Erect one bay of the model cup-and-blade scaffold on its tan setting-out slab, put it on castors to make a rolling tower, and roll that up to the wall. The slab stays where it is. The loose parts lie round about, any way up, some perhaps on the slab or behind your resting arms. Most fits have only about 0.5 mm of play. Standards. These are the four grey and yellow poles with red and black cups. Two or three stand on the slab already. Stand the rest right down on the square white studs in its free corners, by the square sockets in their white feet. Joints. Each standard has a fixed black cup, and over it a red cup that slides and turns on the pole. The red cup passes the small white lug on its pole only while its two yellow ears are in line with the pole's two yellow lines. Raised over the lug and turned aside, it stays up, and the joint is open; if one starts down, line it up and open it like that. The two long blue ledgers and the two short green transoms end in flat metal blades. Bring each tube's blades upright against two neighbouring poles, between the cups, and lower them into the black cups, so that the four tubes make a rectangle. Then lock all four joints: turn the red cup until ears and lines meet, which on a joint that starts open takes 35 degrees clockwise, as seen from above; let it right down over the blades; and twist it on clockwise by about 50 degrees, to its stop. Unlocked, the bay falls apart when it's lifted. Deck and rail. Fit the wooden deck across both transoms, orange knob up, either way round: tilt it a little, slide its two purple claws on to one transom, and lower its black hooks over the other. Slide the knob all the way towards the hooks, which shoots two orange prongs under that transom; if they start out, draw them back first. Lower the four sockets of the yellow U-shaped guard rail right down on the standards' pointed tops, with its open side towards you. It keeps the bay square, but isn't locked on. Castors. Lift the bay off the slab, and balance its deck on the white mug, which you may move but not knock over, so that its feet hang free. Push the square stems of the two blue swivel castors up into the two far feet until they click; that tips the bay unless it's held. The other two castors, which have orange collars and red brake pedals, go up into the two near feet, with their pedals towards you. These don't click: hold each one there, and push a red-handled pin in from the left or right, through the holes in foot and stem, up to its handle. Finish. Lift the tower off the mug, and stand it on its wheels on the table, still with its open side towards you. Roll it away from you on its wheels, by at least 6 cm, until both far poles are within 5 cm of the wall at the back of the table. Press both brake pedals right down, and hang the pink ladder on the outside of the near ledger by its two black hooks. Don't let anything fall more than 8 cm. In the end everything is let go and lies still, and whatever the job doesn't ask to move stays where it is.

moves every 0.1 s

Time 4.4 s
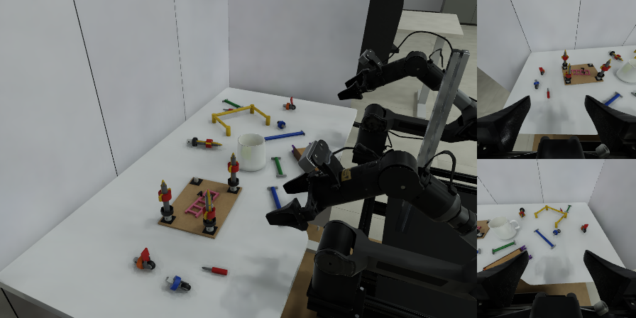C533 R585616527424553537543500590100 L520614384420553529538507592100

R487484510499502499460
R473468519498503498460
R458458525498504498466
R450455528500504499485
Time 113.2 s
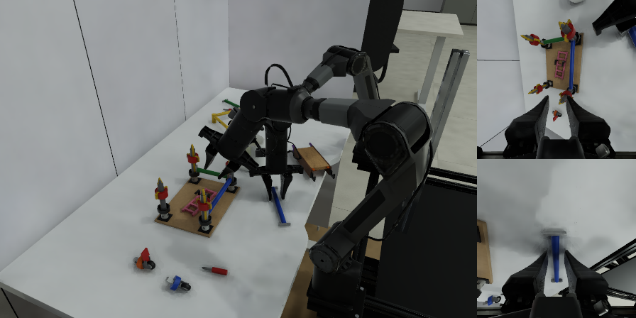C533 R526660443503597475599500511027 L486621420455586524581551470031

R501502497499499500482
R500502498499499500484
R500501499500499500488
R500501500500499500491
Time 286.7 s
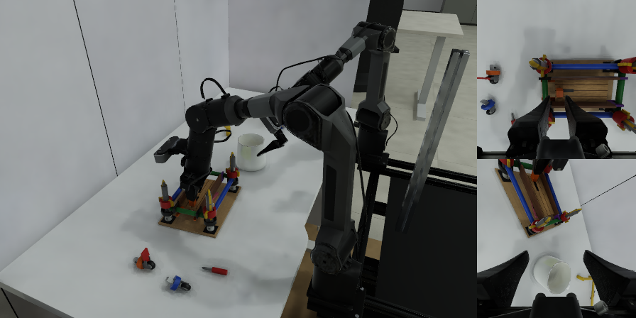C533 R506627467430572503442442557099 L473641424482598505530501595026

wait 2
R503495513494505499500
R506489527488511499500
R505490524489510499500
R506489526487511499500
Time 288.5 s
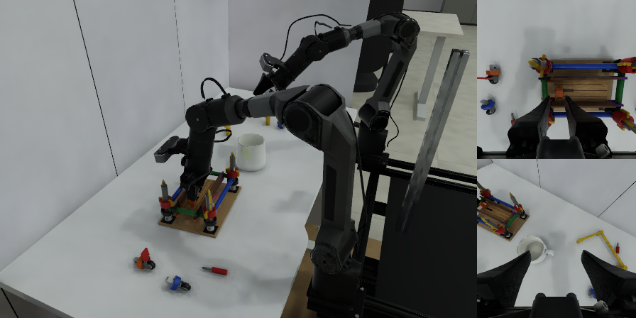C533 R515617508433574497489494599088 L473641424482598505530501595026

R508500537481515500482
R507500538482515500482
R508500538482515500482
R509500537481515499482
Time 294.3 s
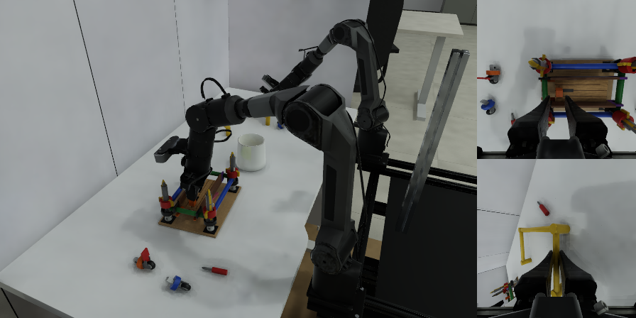C533 R518656570427568490561571534011 L473641424482598505530501595026

R506480500
R507471501
R506465501
R503472502
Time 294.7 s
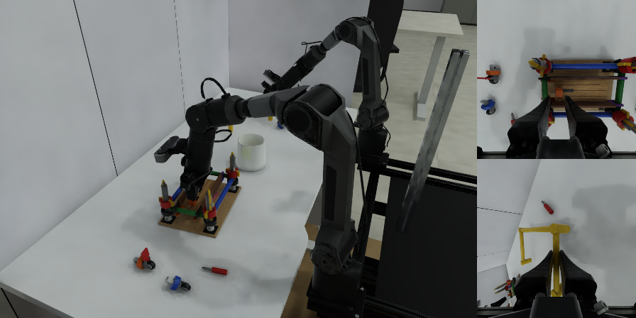C533 R520651569429570489563570535011 L473641424482598505530501595026

R501481502
R500489502
R500491503
R499491503
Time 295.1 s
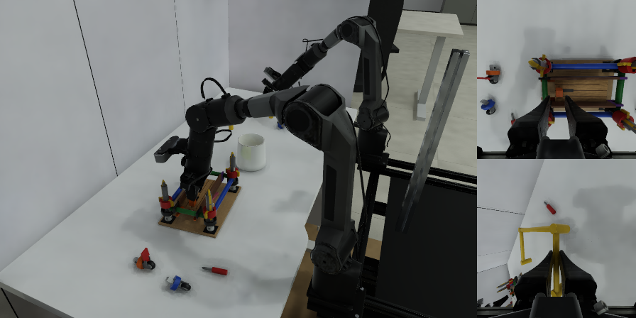C533 R520648569429569489563570535011 L473641424482598505530501595026

R499491503
R499492503
R499494502
R500497501
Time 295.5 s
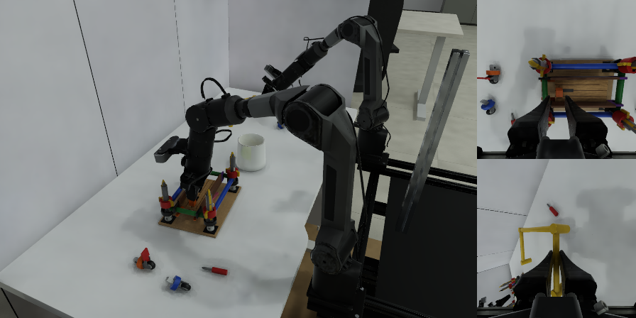C533 R520646569428568489562571535011 L473641424482598505530501595026

hold
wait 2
R495497486500498500490 L502485499
R490493472500495500490 L504471498
R486492461500493500490 L506460498
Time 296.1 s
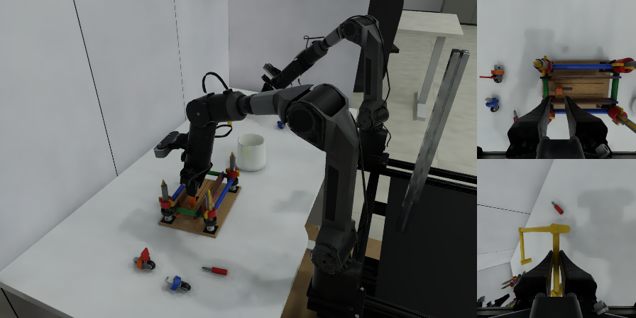C533 R518643565427567488560571536011 L473636424481598505530501595026

R490497468499495499490 L505469499
R490498469499495499490 L512477498505500503500
R490497467500495499490 L519481498509500505500
R488495461500494499490 L524480498512500507500
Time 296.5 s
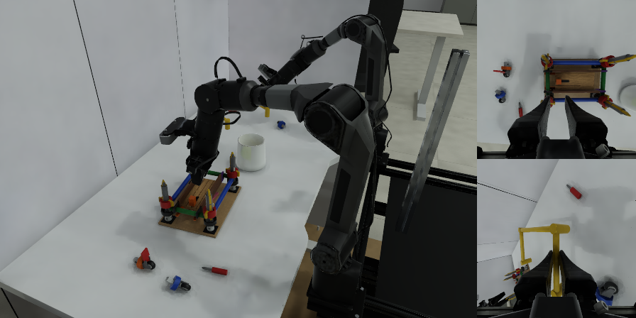C533 R515641556428567483557572539011 L477627422479597508530499596026

R486494457500493499490 L525486499513500508540
R486493457500493499490 L525493500514500509540
R486493458501493499490 L525497500514499509540
R491497473501495499490 L515499502510499506539
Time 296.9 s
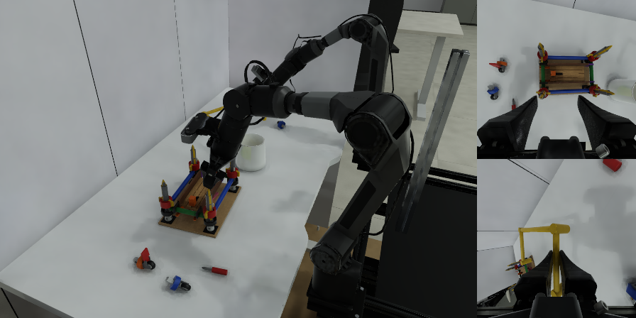C533 R510637542430567476553572545011 L486624421470593521532489594073

R491496473501496499490 L515499502510499506526
R488494470501495499490 L518499501511499507509
R485491463501494500490 L523499500514499508500
R489493473501495500490 L515499501510499506500
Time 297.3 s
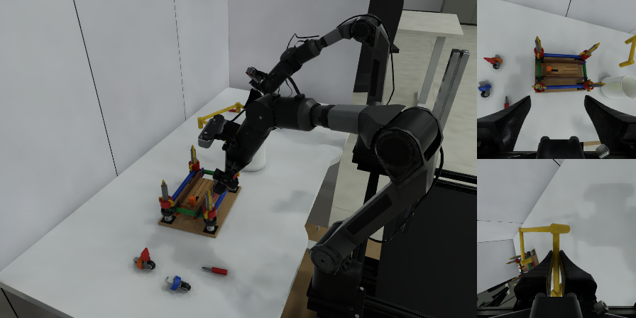C533 R507636532433568471551571548011 L493623420463587531533481593098

R489493474501496500490 L515499501511499506500
R487492470501495501490 L518498501512499507500
R484490464501494501490 L522499499513499508500
R483489460501493501490 L522499500514499509500
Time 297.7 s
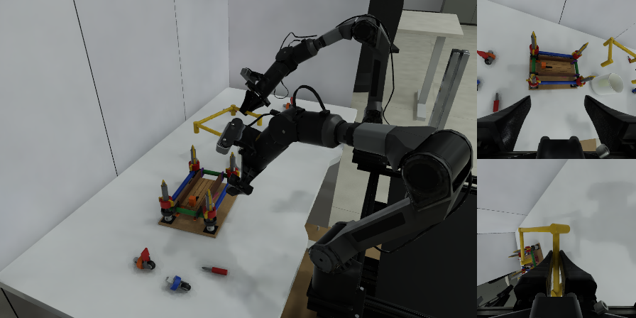C533 R503632519435567465546572552011 L501623420456579543534471589098

R483489460501493501490 L521500500514499510500
R483490461501494500490 L520500500514499510500
R483493461501494500490 L510506507512499508500
R483494461501494499490 L499512513509498506500
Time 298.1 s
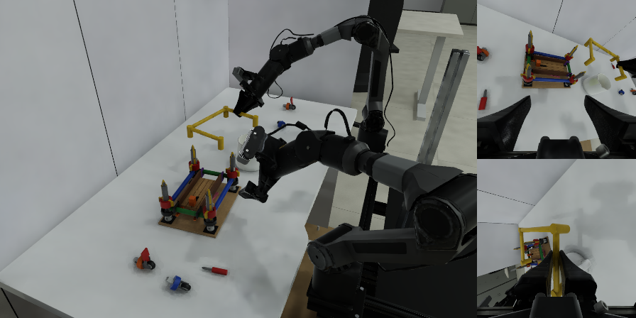C533 R498627506438567459541572556011 L507624420448567553537462585098

R483495460501493500490 L493516519508499506500
R483494460501494500490 L495512515505500504500
R483494459501493500490 L498507510503501502500
R483494459501493499490 L499503505
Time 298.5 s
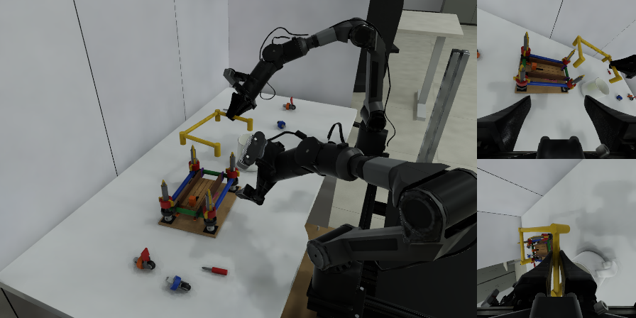C533 R492624493441567455535572560011 L506626424444561556537458583098

R484494458500493499490 L500504503
R485494458500493499490 L500504502
R485494457500493499490 L500505502
R484493457500493500490 L499503501
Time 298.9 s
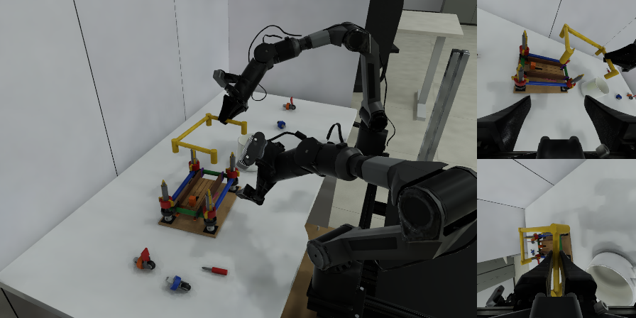C533 R487620479446567450530572563011 L506627424445561556538459583098

R484493457500492500490
R485493458501492500490
R490497471501495499490
R491500473500496499490
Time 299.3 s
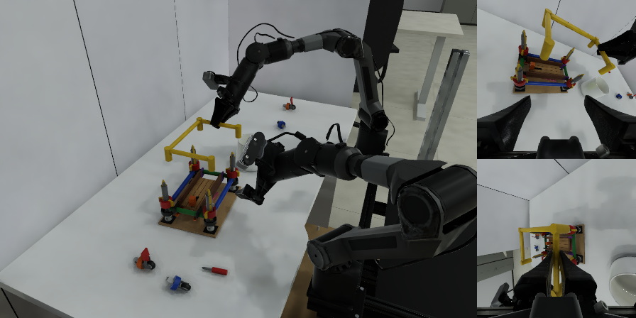C533 R483617468450567446525571565011 L506627424445561557539459582098

R491501474500496500490
R490501474500496500490
R491501475500496500490
R492501478500497500490
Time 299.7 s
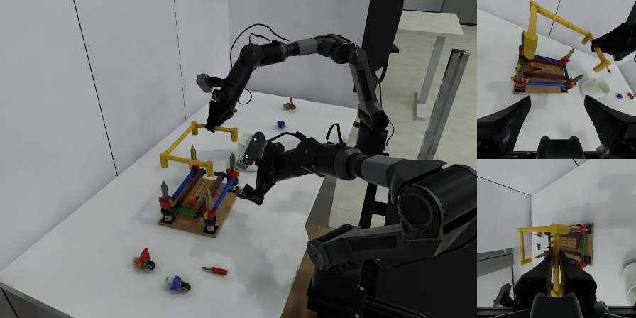C533 R480616461453568443523571566011 L506627424445561556539459583098

R494502485
R496507490
R497510493
R497512494
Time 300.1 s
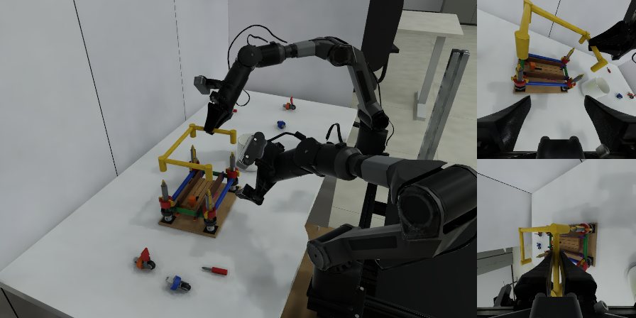C533 R480617459454568443522571567011 L506627424445561556539459583098

R497513494
R496514494
R496514494500499502490
R497511494
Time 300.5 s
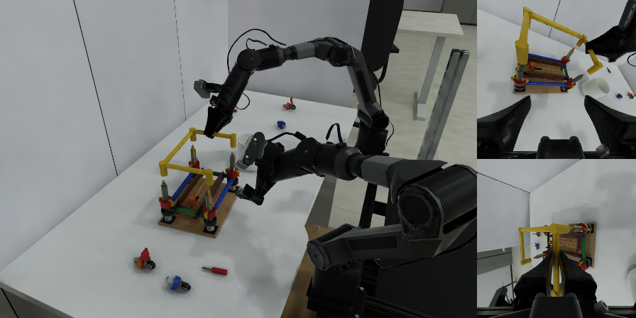C533 R480620459454568443522571567011 L506627424445561556539459583098

R497508494
R497505495
R497504495
R497504495
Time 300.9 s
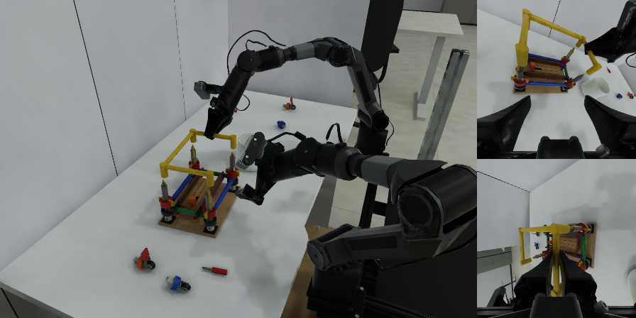C533 R480620458455568443521571567011 L506627424445561556539459583098

R497504495
R497504496
R499503497
R499502499
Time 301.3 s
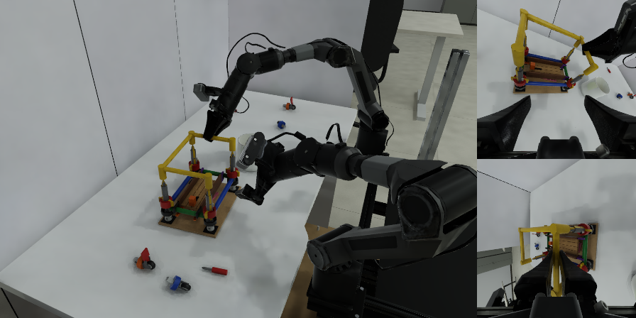C533 R479621457454568443521571567011 L506627424445561556539459583098

hold
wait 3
R500499502
R500498503499500501490
R500498503
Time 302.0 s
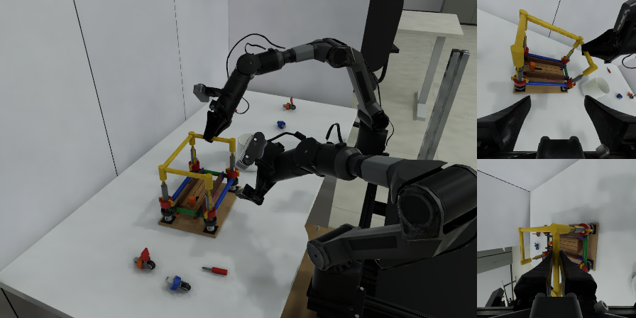C533 R479622457454567442520571567011 L506627424445561556539459583098

R500498503
R500497503
R500497503
R500497503
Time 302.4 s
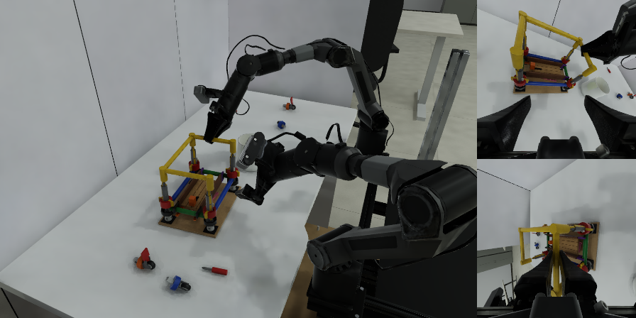C533 R479622457454567442520572567011 L506627424445561556539459583098

R500496503
R499496502
R499498501
hold
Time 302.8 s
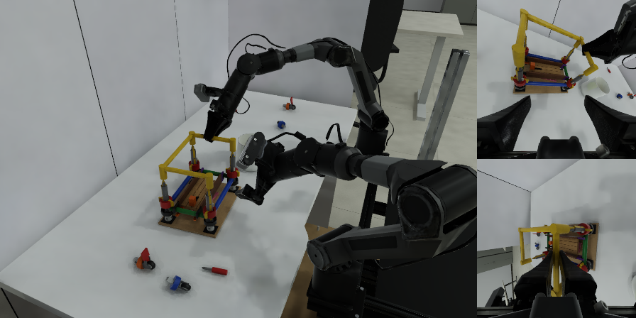C533 R479622457454567442520572567011 L506627424445561556539459583098

hold
R499504500
R499508500
R499511501
R500510501
R500510500
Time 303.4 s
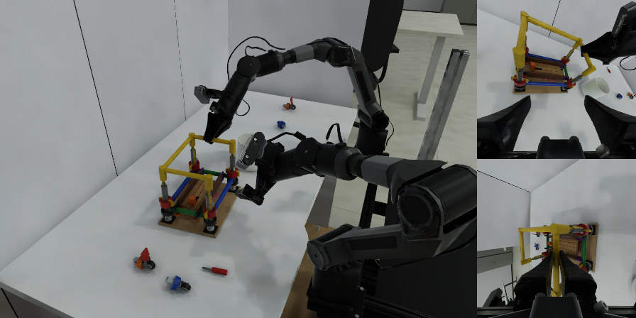C533 R479623458453566442520572566011 L506627424445561556539459583098

R500511500
R500513500
R500514499
R500511499
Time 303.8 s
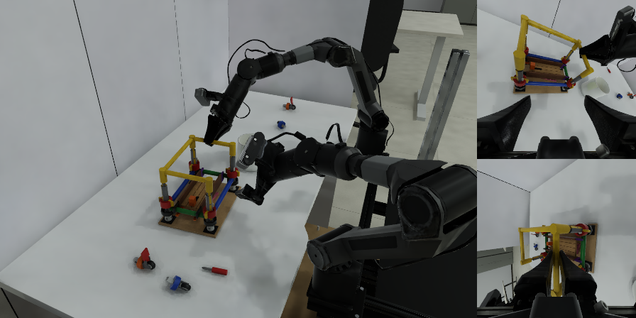C533 R479625458453566442519572566011 L506627424445561556539459583098

R500509500
R500509500
R500509499
R500508500
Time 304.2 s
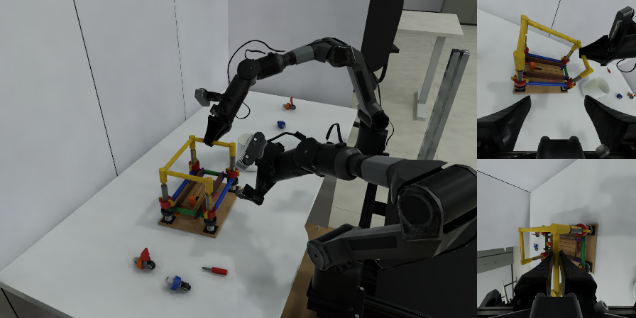C533 R479625458452566442519573566011 L506627424445561556539459583098

R500508500
R500507500
R500506500
R500503500
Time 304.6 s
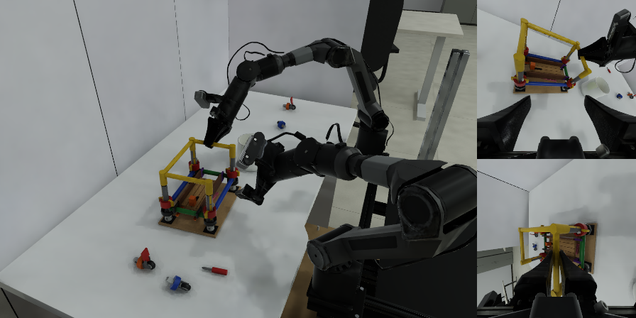C533 R479626457453566442520572566011 L506627424445561556539459583098

hold
hold
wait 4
R500501500500500500521
R500501500500500500521
